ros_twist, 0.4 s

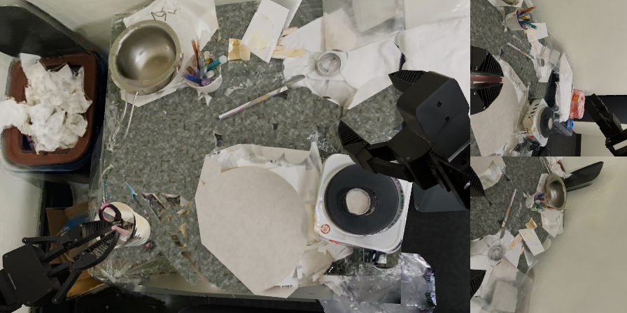R 378 -180 203, 60 60 -53, 71 -71 -1, 80. L 206 187 153, 56 -77 -29, -82 -56 -11, 7. Camera 150 -198 859, 23 26 -94, 6 -96 -26

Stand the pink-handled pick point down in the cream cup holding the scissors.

right_twist: {linear: {x: 0.000, y: 0.000, z: 0.000}, angular: {x: 0.00, y: 0.00, z: 0.00}}
right_gripper: {position: 0.080}
left_twist: {linear: {x: -0.002, y: 0.007, z: -0.033}, angular: {x: 0.00, y: 0.00, z: 0.00}}
left_gripper: {position: 0.000}
